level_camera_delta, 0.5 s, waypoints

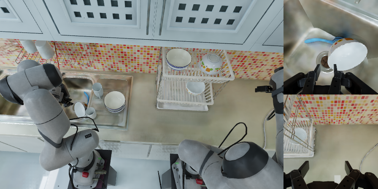R 675 715 470, 3 88 48, 100 0 -6, 88. L -542 1150 625, 32 92 23, 51 4 -86, 38. Camera 1109, 2 85 52, 100 -2 0

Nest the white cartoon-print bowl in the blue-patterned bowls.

R500500500500500500501 L521560514500500500501
